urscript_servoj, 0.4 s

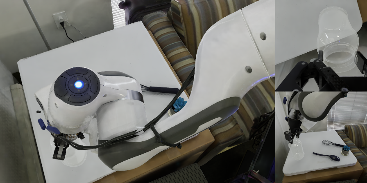R joints 9 47 25 -83 -28 144 15, 711 377 218, 29 15 -95, -46 89 0, 60. Camera 428 435 875, 26 -40 -88, -84 -54 0
servoj([0.1502, 0.8283, 0.4311, -1.4408, -0.4951, 2.5207, 0.2546])
rq_move(80)

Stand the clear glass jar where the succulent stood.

servoj([0.2534, 0.9812, 0.4041, -1.2291, -0.5067, 2.4747, 0.2491])
rq_move(198)
